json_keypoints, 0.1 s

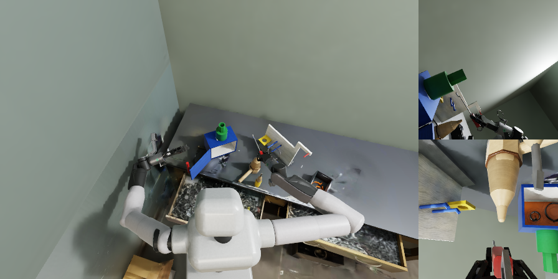R 469 -278 227, 80 9 -59, -15 99 -5, 18. L 514 160 266, 22 -95 22, -41 11 91, 48. Camera -161 42 1340, 56 -2 -83, -6 -100 -2
{"right": {"points": [373.2, -288.7, 298.1, 471.9, -296.6, 227.7, 466.2, -259.1, 225.8]}, "left": {"points": [488.1, 273.9, 239.8, 500.3, 163.6, 296.7, 528.0, 155.8, 235.3]}}

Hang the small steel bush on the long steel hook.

{"right": {"points": [376.7, -291.7, 296.9, 474.2, -293.0, 226.3, 471.8, -273.2, 225.4]}, "left": {"points": [488.1, 273.8, 239.7, 500.3, 163.5, 296.5, 528.0, 155.8, 235.3]}}
